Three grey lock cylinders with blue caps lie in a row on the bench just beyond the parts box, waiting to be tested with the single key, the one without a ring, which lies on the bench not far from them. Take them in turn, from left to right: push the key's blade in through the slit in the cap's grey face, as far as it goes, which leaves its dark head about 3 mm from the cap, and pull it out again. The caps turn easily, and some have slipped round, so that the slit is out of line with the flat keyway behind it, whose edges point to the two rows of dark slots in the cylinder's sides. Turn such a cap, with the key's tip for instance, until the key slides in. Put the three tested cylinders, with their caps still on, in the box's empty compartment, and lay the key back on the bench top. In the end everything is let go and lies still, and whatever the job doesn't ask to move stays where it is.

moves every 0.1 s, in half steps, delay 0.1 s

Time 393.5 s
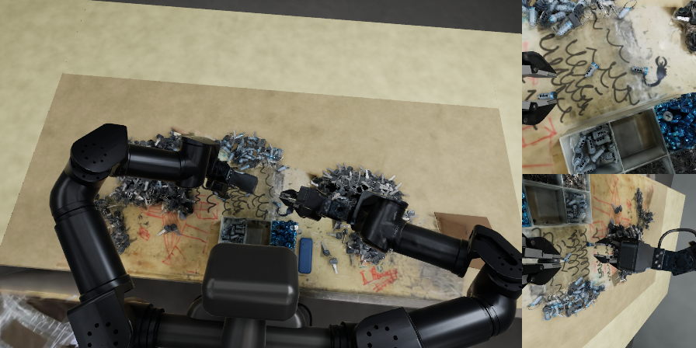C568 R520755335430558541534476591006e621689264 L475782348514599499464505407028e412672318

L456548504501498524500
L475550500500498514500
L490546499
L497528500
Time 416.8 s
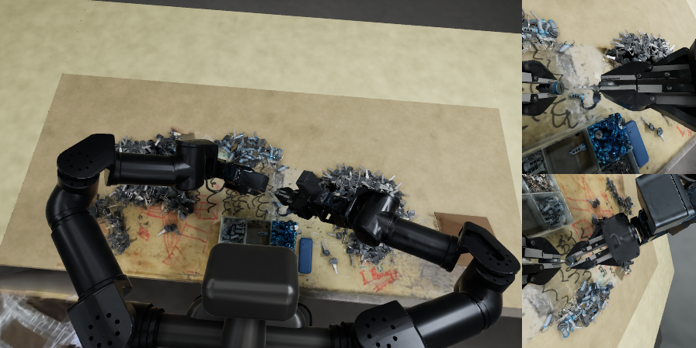C568 R516758338429557541554507584006e618696268 L502771346554584502466524409012e405682315

L496502501
L497502500
L497504500
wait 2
R496504501484512507495
R493506504470524515495
R490506507466528520495
R490508504465528521495
R491508506466528520495
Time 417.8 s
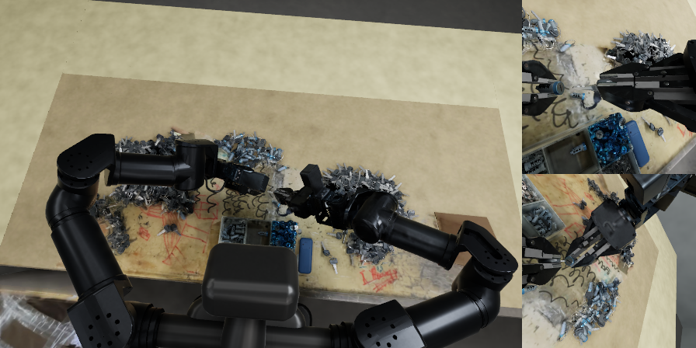C568 R515759339430558541565530569006e618697269 L501771347554584502466524409012e405682315

R491508506466528520495
R491508506467528521495
R491508506466530520495
R490510504480518511495
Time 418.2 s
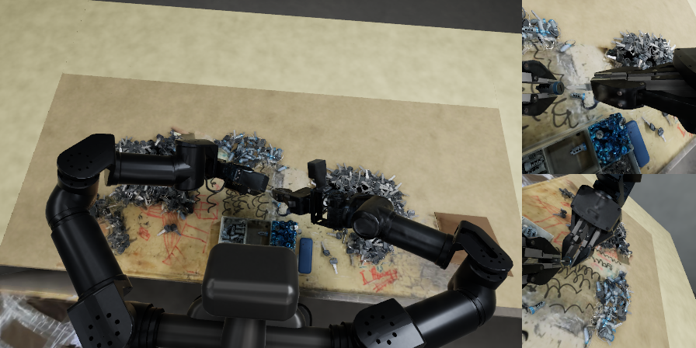C568 R514760340430558541571555544006e617699269 L501771347554584502466524409012e405682315

R487508504496504504495
R490510504
R490510504
R489510506
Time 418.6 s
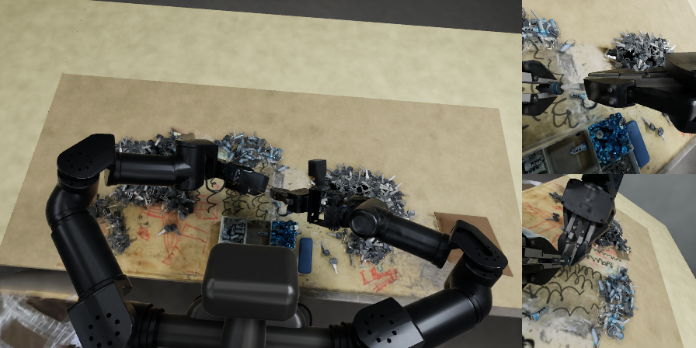C568 R512761341430558542571559537006e616701270 L501771347554584502466524409012e405682315

R487510504
R487510504 L503498500
R500500500 L506496497
R500500500 L507494496
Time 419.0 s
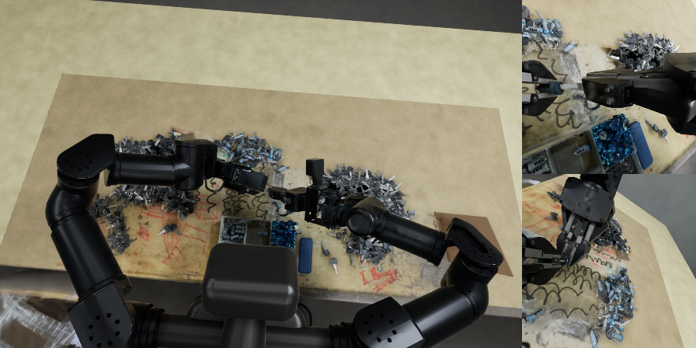C568 R511762342430558542571559537006e615702272 L500772347553585503467523409012e405682315

L507494496
L506494497
L506494497
R497502500 L506496497
L506496497
R496500499 L506494497
R494498497 L506494497
R494500500 L506496497
